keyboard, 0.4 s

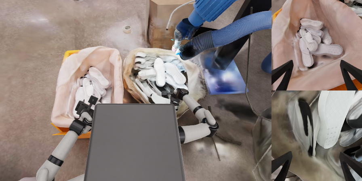R 309 1154 648, -10 99 5, 12 -3 99, 89. L -263 895 461, -2 61 79, 88 39 -28, 89. Camera 1426, 1 84 54, 100 -1 0

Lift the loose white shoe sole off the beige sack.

R> d14 f37 w36 j1 x1
